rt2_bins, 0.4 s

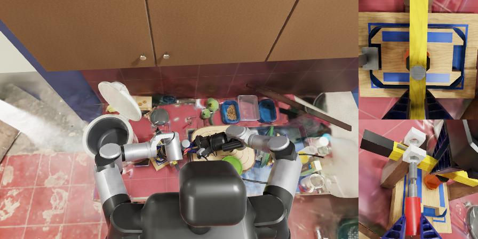R 363 -6 105, -6 83 -55, 73 41 54, 18. L 362 101 92, 24 14 -96, 50 -87 0, 16. Camera 8 49 1307, 41 -2 -91, -5 -100 -1

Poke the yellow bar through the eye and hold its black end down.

0 126 134 127 127 127 127 255 128 128 128 128 128 128 255
